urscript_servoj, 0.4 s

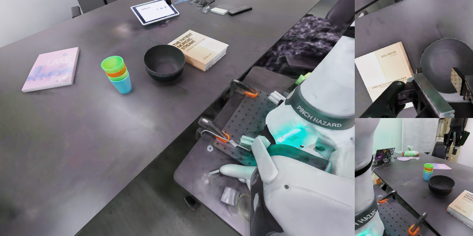R joints -2 -7 0 -130 -4 114 23, 453 -31 298, -17 -5 -98, 40 91 -12, 46. Camera 107 370 472, 38 -39 -84, -77 -63 -5
servoj([-0.0398, -0.1140, -0.0002, -2.2639, -0.0701, 1.9856, 0.4048])
rq_move(124)

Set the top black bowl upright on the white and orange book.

servoj([0.0467, 0.1715, 0.0788, -2.1130, -0.1600, 2.2012, 1.0393])
rq_move(165)
